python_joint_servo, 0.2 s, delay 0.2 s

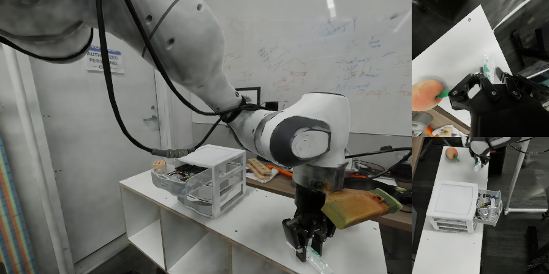R joints -17 48 -15 -86 14 131 -94, 622 -339 15, -1 1 -100, -84 54 2, 42. Camera 213 -385 361, 76 61 -20, 62 -78 -4
arm.servo_j([-0.295, 0.832, -0.255, -1.494, 0.247, 2.293, -1.636])
arm.gripper.move(0.042)

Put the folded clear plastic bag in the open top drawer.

arm.servo_j([-0.294, 0.829, -0.256, -1.505, 0.253, 2.311, -1.647])
arm.gripper.move(0.000)
